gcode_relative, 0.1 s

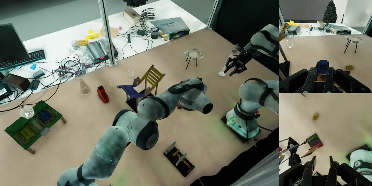R 227 -535 294, 11 40 -91, -70 -61 -36, 40. L 363 -287 191, 84 -29 -45, -28 -95 10, 22. Camera -189 381 1154, 52 -29 -80, -49 -87 0

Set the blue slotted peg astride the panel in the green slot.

T1 G91 G1 X0.0 Y0.0 Z0.0 A0.0 B0.0 C0.0 S39.8
T2 G91 G1 X-0.1 Y-0.1 Z-0.4 A0.0 B0.0 C0.0 S0.2
